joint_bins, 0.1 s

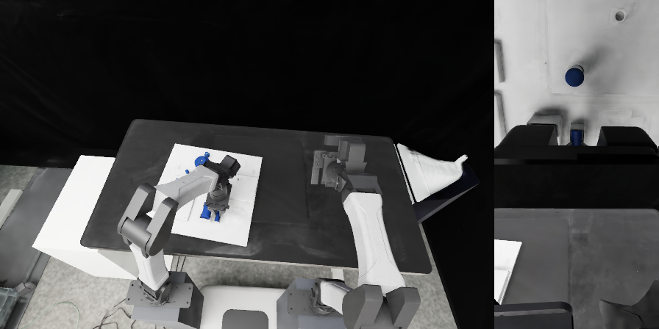R joints -1 72 70 -42 -1 0, 332 -250 207, 72 1 -69, 1 -100 0, 72. L joints -29 103 70 -50 -4 -22, 265 96 29, 14 0 -99, -12 -99 -2, 11. Camera -118 -5 913, 56 1 -83, 5 -100 3

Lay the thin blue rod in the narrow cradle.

128 128 128 128 128 128 248 128 127 129 126 127 127 87
